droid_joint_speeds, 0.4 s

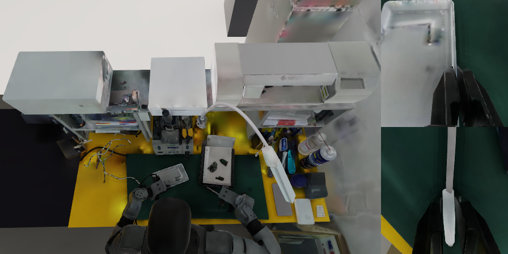R joints 1 -67 10 -37 3 57 56, 151 -236 14, 8 15 -99, 88 -48 -1, 11. L joints 0 31 -9 -30 3 34 -53, 202 63 16, 33 -73 -60, -91 -42 0, 2. Camera 65 -36 1097, 39 1 -92, 6 -100 1

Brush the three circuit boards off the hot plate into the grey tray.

[0.00, 0.00, 0.00, 0.00, 0.00, 0.00, 0.00, 1.00, 0.00, 0.00, 0.00, 0.01, 0.00, 0.02, 0.00, 1.00]
